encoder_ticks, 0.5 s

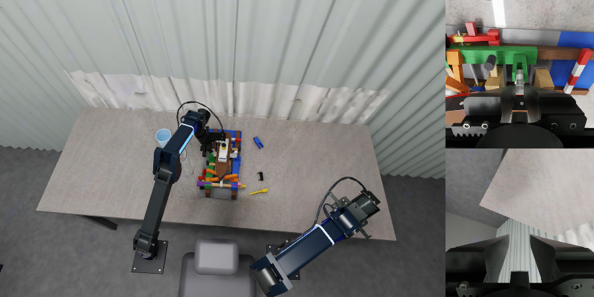R joints -56 52 51 -51 0 1, 142 -468 315, 32 -50 -80, 83 55 -2, 30. L joints -16 150 136 -73 20 73, 468 52 134, -10 -34 -93, 99 -2 -10, 12. Camera -82 -27 1173, 47 2 -88, 4 -100 0
1409,2643,2623,1473,2053,2054,30,1863,3753,3597,1215,2277,2882,12

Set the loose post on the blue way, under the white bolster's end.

1532,2854,2751,1538,2023,1995,48,1863,3753,3597,1215,2277,2882,0
